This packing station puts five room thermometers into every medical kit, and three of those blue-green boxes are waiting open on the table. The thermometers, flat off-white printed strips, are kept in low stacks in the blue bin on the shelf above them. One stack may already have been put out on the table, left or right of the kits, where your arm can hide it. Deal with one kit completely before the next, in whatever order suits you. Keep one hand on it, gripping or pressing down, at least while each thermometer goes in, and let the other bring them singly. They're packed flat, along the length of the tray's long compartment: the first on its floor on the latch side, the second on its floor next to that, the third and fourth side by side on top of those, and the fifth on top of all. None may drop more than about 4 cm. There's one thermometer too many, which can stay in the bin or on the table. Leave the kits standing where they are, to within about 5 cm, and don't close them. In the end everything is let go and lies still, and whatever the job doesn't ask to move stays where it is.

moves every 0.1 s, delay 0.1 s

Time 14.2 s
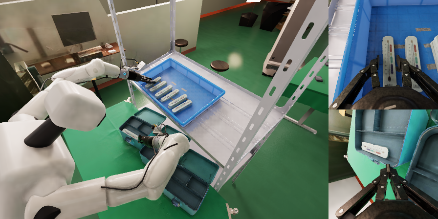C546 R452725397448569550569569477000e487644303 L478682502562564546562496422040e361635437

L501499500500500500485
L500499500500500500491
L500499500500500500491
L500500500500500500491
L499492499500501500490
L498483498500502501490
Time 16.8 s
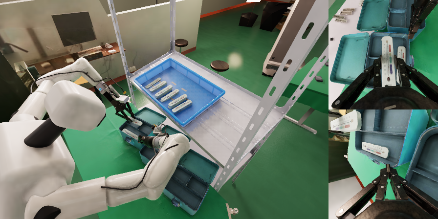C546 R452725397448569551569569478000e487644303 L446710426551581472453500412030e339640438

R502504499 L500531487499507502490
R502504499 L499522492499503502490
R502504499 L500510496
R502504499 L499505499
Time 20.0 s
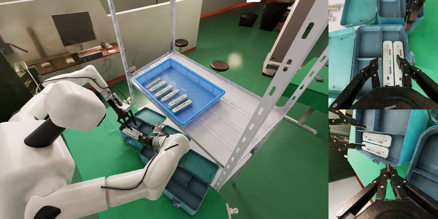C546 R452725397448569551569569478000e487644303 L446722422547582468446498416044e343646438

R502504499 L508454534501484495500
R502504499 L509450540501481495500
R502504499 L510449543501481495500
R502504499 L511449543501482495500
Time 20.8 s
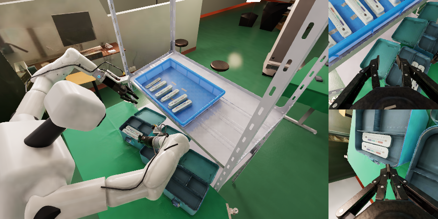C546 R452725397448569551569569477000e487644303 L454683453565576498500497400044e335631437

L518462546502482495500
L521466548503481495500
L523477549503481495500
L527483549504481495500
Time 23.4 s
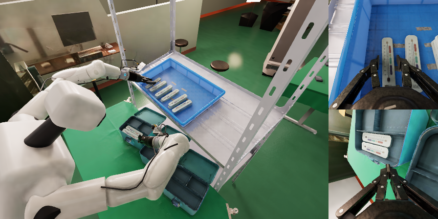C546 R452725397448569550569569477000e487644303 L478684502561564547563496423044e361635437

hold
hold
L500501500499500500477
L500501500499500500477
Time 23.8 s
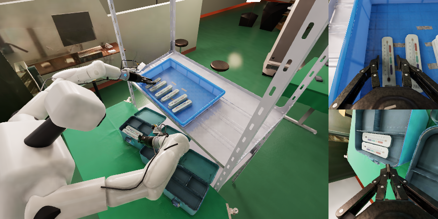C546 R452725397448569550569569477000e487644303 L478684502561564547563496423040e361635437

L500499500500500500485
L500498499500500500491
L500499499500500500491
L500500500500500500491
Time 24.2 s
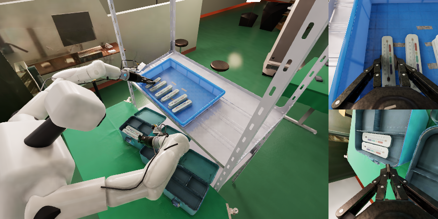C546 R452725397448569550569569477000e487644303 L478684502561564547563496423030e361635437

L499492499
L498483498500502500490
L499465493500508501490
L497453491500511501490
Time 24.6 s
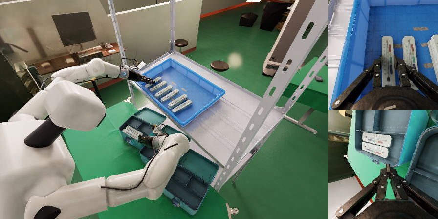C546 R452725397448569550569569477000e487644303 L478680500562565544560498420030e361632437

L489452475499513500490
L481462456499515501490
L470479450499516502490
L466489448499517502490
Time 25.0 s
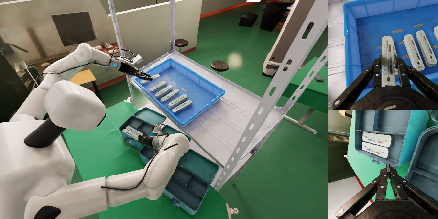C546 R452725397448569550569569477000e487644303 L474666489567567532543499410030e355624437

L462503450498516503490
L464508449498517503490
R501501499 L467517450498517504490
L470523451497517504490
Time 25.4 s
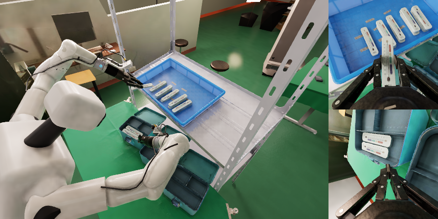C546 R452725397448569550569569477000e487644303 L460666463570571510514500401030e340626438

R501502499 L473531451496518504490
R501503499 L475536452496518504490
R502503499 L478543455497518503490
R502504499 L480546457497518503490
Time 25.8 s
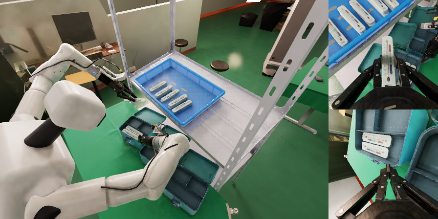C546 R452725397448569551569569478000e487644303 L450678442566574488485498401030e334631437

R502504499 L482551459497516503490
R502504499 L485552459498516503490
R502504499 L486556461499516503490
R502504499 L489558463500515502490
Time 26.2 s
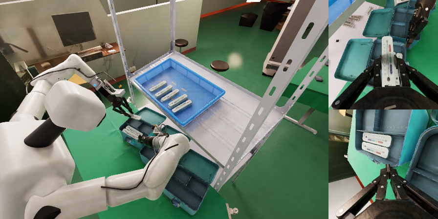C546 R452725397448569551569569478000e487644303 L444698426558576471460496408030e332640437

R502504499 L492553471501512502490
R502504499 L493547477501509502490
R502504499 L497532486501505501490
R502504499 L497522492
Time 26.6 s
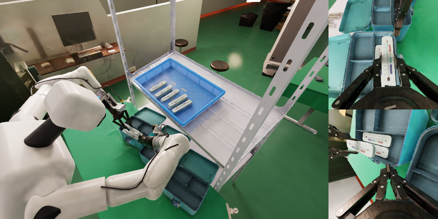C546 R452725397448569551569569478000e487644303 L441718415552578464446498416030e333647436

R502504499 L499510498
R502504499 L499504499
R502504499
R502504499
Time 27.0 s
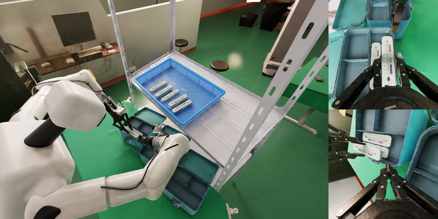C546 R452725397448569551569569478000e487644303 L441722414551578464445497417030e333649436

R502504499
R502504499
R502504499
R502504499
R502504499
R502504499
R502504499
R502504499
R502504499
R502504499 L500501500
R502504499 L500502500
R502504499 L500504500
R502504499 L499505500
R502504499 L499504500
R502504499 L499503501
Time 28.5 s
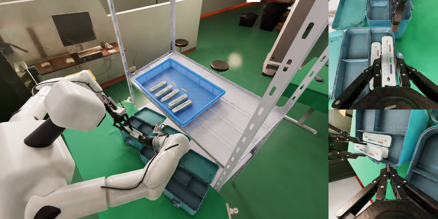C546 R452725397448569551569569478000e487644303 L441723414551578464445498417030e333650436

R502504499 L500502501500500500515
R502504499 L500501501500500500515
R502504499 L500501500500500500511
R502504499 L499501501
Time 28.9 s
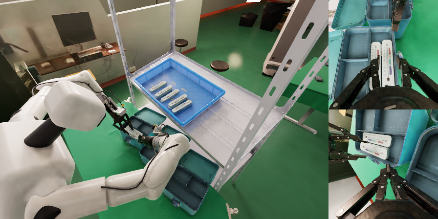C546 R452725397448569551569569478000e487644303 L441723414551578464445498417041e333650436

R502504499
R502504499
R502504499
R502504499 L503492500
R502504498 L506484501499499500500
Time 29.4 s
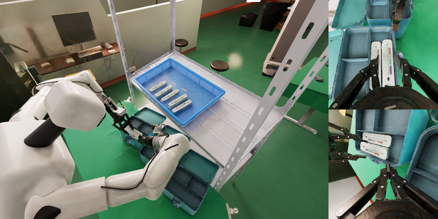C546 R452725397448569551569569478000e487644303 L441723414551578464445497417044e333650436

R502504499 L519471504498496499500
R502504499 L528462506497493498500
R502504499 L538453508498492497500
R502504499 L542450509498490498500
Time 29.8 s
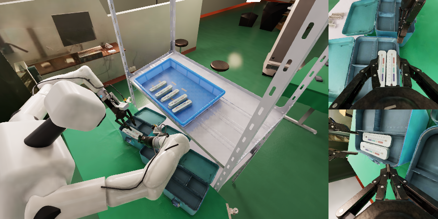C546 R452725397448569551569569478000e487644303 L447714415553577464451494413044e336647437

R502504499 L546448508499489498500
R502504499 L546449508500489498500
R501502499 L547450507502489498500
R500500500 L548451507503488499500
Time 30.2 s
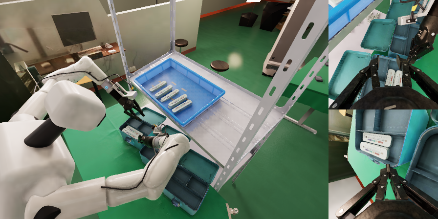C546 R452725397448569551569569478000e487644303 L463695420560575472468490406044e346638438

L549452506504487499500
L550453506504486499500
L550456506505485498500
L551459505506484497500
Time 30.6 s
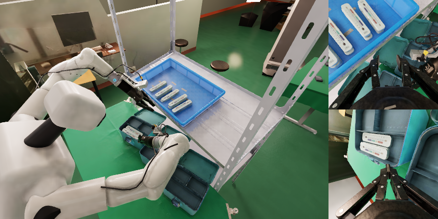C546 R452725397448569550569569477000e487644303 L484675425565575490494492400044e363623436

L552465504507484495500
L554470503507484494500
L556484503508485493500
L558493502508486491500
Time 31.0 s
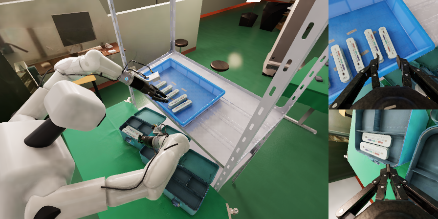C546 R452725397448569550569569477000e487644303 L505662431570570514523498403044e380613427

L547510498506490491500e541518479
L537520496505493492500
L520524496503497496500
L509519493
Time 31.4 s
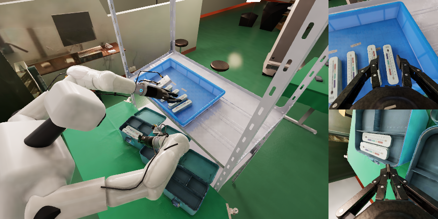C546 R452725397448569550569569477000e487644303 L521666433574560531538500408044e395618420

L503508497
L501503498
L501499498
L501499498
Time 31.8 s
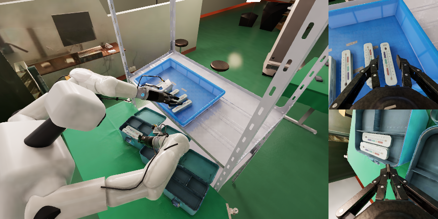C546 R452725397448569550569569477000e487644303 L523670432574559531538501408044e396621420

L501499498
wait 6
L502503501
L503507502500499499500
L505515504
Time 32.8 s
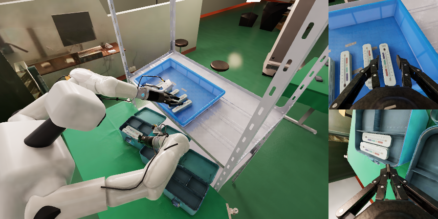C546 R452725397448569550569569477000e487644303 L523670431575559531538501407044e396622419

L506519503
L506519504
L505518504
L504515503
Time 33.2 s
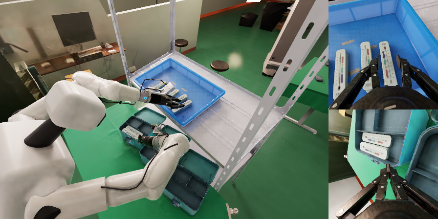C546 R452725397448569550569569477000e487644303 L526676433575558531538500408044e398626419

L502512502
L501507501
L500505501
L500502501
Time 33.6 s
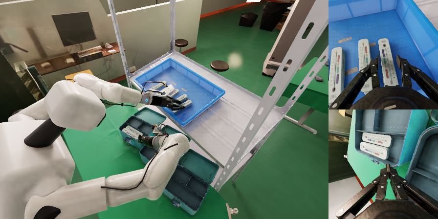C546 R452725397448569550569569477000e487644303 L527679433575558531538501408044e398629419

L499502501
L499502502500499501477
L499502502500499501477
L500500501500500500485
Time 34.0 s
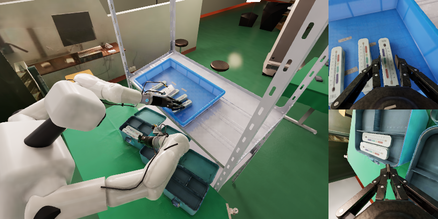C546 R452725397448569550569569477000e487644303 L527680433574559532539501408034e399629419

L499500501500500500490
L499500501500500500490
L500501501500500500490
L499491501
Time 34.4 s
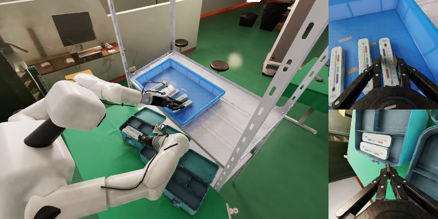C546 R452725397448569550569569477000e487644303 L527680433575559531539501408032e398628419

L498482501500502501490
L492465508500507501490
L486455515500510501490
L462460516498511502490
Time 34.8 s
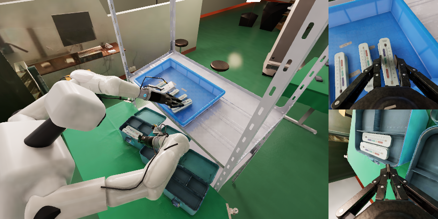C546 R452725397448569550569569477000e487644303 L525672433575561525530503405032e393623422

L443472504496514504490
L433485499495515505490
L432491496495515505490
R501501499 L433503492495516504490
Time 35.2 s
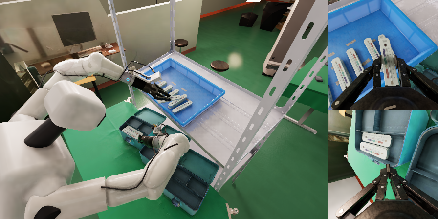C546 R452725397448569550569569477000e487644303 L503663431574567505505502400032e372618432

R501502499 L434509491495515503490
R501502499 L436525492496514502490
R501503499 L440533491497515501490
R501504499 L444547493497513502490
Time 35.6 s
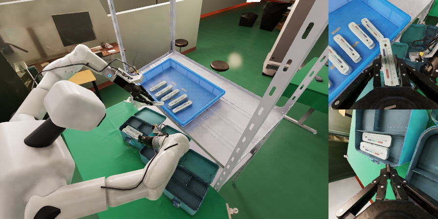C546 R452725397448569550569569478000e487644303 L478669426570570484478500402032e352625437

R502504498 L450552495498512501490
R502504498 L455560495499512502490
R502504499 L459563496499510502490
R502504499 L465564495499511503490
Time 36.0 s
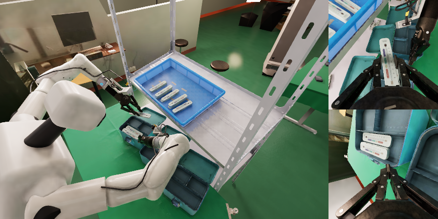C546 R452725397448569551569569478000e487644303 L460687423565571472460500408032e340637438

R502504499 L468565496499512504490
R502504498 L478556494498511504490
R502504498 L485548492498510503490
R502504499 L494532493498507502490
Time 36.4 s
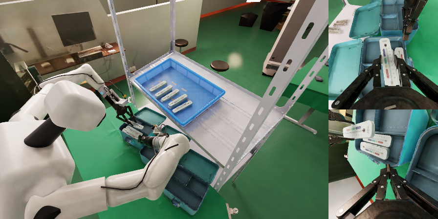C546 R452725397448569551569569478000e487644303 L447715423556573461443499418032e340647437

R502504499 L498521494498503502490
R502504498 L501508496
R502504498 L500503498
R502504499
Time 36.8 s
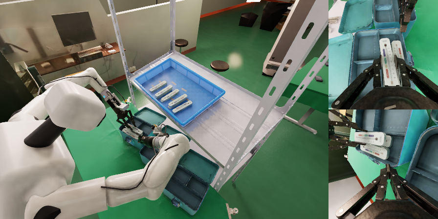C546 R452725397448569551569569478000e487644303 L445722421552574458440497420032e344650437

R502504499
R502504498
R502504498
R502504499
R502504499
R502504498
R502504498
R502504499
R502504499
R502504498
R502504498 L500501500500501500490
R502504499 L500502499500503500490
R502504499 L500502497500504500490
R502504498 L500503498500505500490
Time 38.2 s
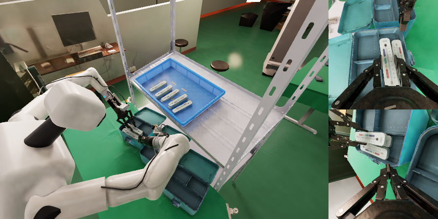C546 R452725397448569551569569478000e487644303 L445723421552574457438497422031e347650437

R502504498 L499505498
R502504499 L501504497
R502504499 L500503498
R502504498 L500503500e497496501
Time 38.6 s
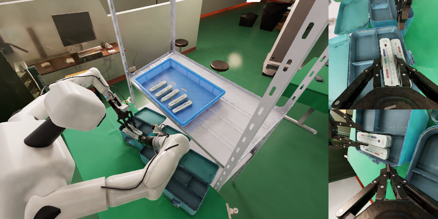C546 R452725397448569551569569478000e487644303 L445724421550574455435497424031e350650437

R502504498 L500502501500500500514e497495501
R502504499 L501498503500499499514
R502504499 L500498502500499499510
R502504498
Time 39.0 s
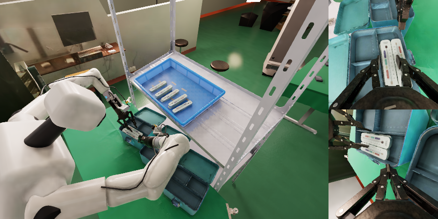C546 R452725397448569551569569478000e487644303 L446725421550574455435497424042e350649437

R502504498
R502504499
R502504499
R502504498 L502492501
R502504498 L505484500500498500500
R502504499 L515471502501493498500
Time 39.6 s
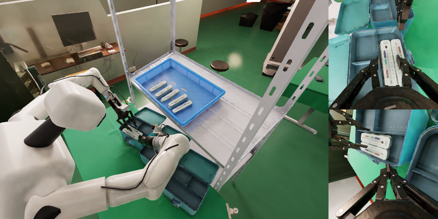C546 R452725397448569551569569478000e487644303 L446723421551573455436497423044e348649437

R502504499 L521463504501489497500
R502504498 L527454508501485496500
R502504498 L533449509501484496500
R502504499 L536447509501485497500
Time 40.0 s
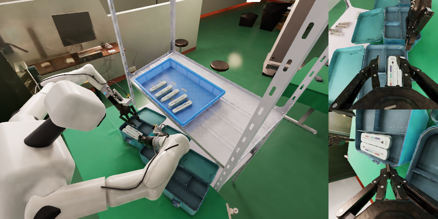C546 R452725397448569551569569478000e487644303 L456707421560571464451497413044e342643438

R502504499 L538447508500487498500
R501502499 L542447505500488498500
R500500500 L544448503500488499500
L546450502501488500500
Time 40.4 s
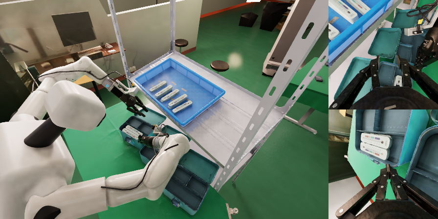C546 R452725397448569551569569477000e487644303 L471687425567570476473494404044e346633438

L549452502502487501500
L552458502504485501500
L554463502505484500500
L556473501506484498500
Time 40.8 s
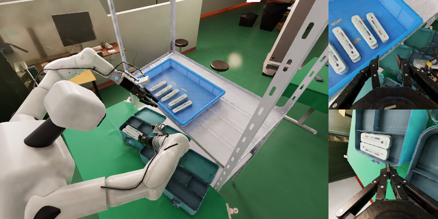C546 R452725397448569550569569477000e487644303 L490670428569572494498493400044e362618435

L557482502507483497500
L556497500508484495500
L557505499508484493500
L544519496507489493500
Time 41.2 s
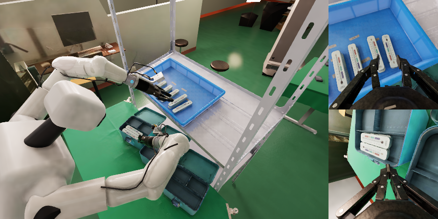C546 R452725397448569550569569477000e487644303 L509664433572568517525497403044e380608426

L534526492506493494500e539530484
L518526494503496497500e524530493
L508522492501499499500
L502510496
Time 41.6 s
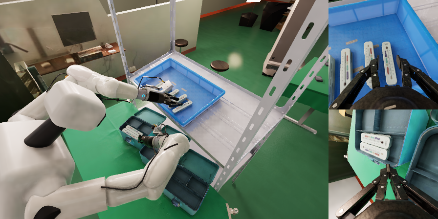C546 R452725397448569550569569477000e487644303 L523672433574559532539500408044e395617419

L500505497
L500501498
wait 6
L503503501500501500500
L505505502
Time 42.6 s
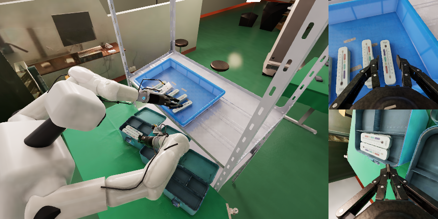C546 R452725397448569550569569477000e487644303 L523674432574559532539501408044e396619419

L506509504500501500500
L508511504501502500500
L507512504
L506511504500501500500e501515502
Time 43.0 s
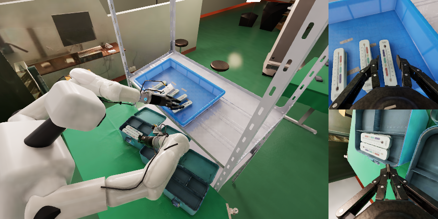C546 R452725397448569550569569477000e487644303 L526678433575559531537502407044e397622419

L505508502e501513502
L503508501
L502503501
L502501500
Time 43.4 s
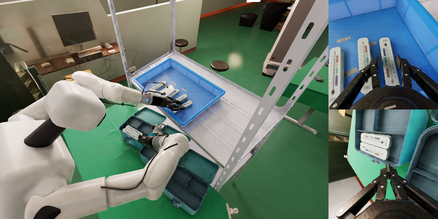C546 R452725397448569550569569477000e487644303 L527681434575559530536502407044e397626419

hold
hold
L501499500500501500477
L501499500500501500477
